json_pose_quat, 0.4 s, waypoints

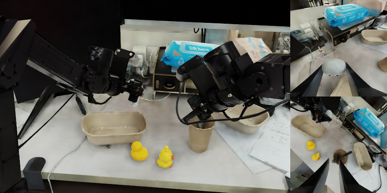R 276 -85 178, 66 30 -69, 61 -75 26, 21. L 444 88 118, 70 -51 -51, -58 -82 2, 54. Camera -342 14 610, 83 4 -55, 5 -100 0
{"right": {"position": [0.276, -0.085, 0.178], "rotation": [0.012, -0.848, -0.353, -0.395], "gripper": 0.021}, "left": {"position": [0.444, 0.088, 0.118], "rotation": [0.159, 0.829, -0.259, 0.469], "gripper": 0.054}}

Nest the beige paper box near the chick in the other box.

{"right": {"position": [0.330, -0.161, 0.149], "rotation": [0.011, -0.840, -0.401, -0.365]}, "left": {"position": [0.465, 0.006, 0.107], "rotation": [0.144, 0.829, -0.244, 0.482], "gripper": 0.014}}
